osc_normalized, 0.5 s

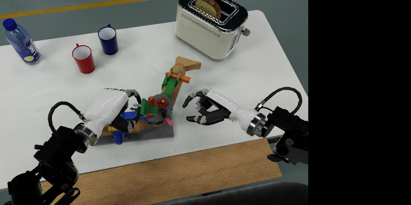R 369 -101 260, 4 99 10, 100 -3 -9, 30, tips -59 124 176, -65 177 194, -64 126 142, -82 132 131, -102 138 120. L 403 19 244, 0 -77 -64, 89 -29 35, 35, tips 19 121 183, 21 192 193, 28 136 142, 50 141 136, 71 145 129. Camera 98 30 867, 46 -8 -89, -17 -99 0

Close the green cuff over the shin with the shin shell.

[0.043, 0.132, 0.036, 0.033, -0.503, -0.257, 0.24, 0.000, 0.000, 0.000, 0.000, 0.000, 0.000, 0.000, 0.000, 0.000, 0.000, 0.000, 0.000, 0.000, 0.000, 0.000, 0.000, 0.000, 0.000, 0.000, 0.000, 0.000, 1.00, 0.000, 0.000, 0.000, 0.000, 0.000, 0.000, 0.000, 0.000, 0.000, 0.000, 0.000, 0.000, 0.000, 0.000, 0.000]
